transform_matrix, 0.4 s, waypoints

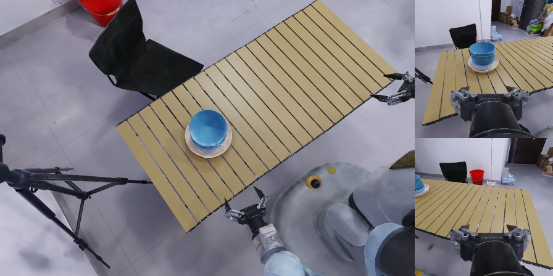R 299 -324 114, 78 22 -59, 26 -97 -2, 104. L 296 335 113, 77 -21 -60, -28 -96 -2, 104. Camera 278 474 1035, 24 -17 -96, -59 -81 0
right matrix: 0.569 0.261 0.780 0.299 0.140 -0.965 0.221 -0.324 0.810 -0.017 -0.586 0.114; gripper: 0.104
left matrix: 0.573 -0.279 0.771 0.296 -0.187 -0.960 -0.208 0.335 0.798 -0.024 -0.602 0.113; gripper: 0.104

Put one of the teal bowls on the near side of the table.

left matrix: 0.463 -0.408 0.786 0.312 -0.236 -0.912 -0.334 0.334 0.854 -0.031 -0.519 0.118; gripper: 0.095
